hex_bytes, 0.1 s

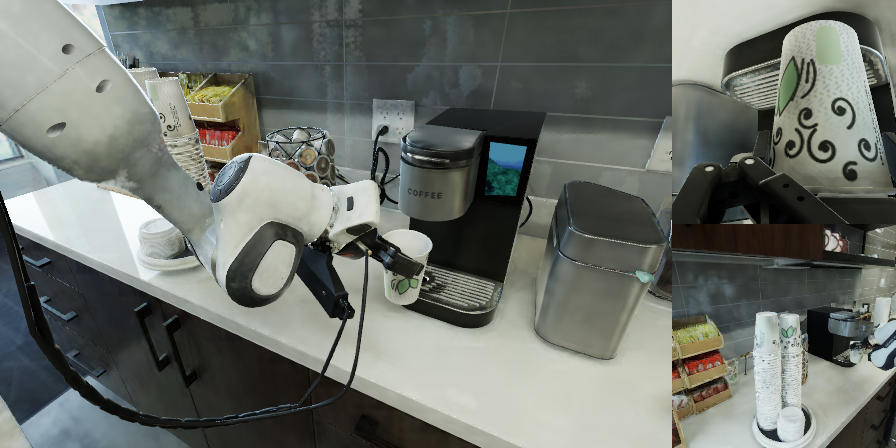R 108 346 516, 69 61 39, -48 -2 88, 81. Camera 478, -1 47 88, 100 3 0

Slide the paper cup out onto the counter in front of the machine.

85D7ED7F2800800800172
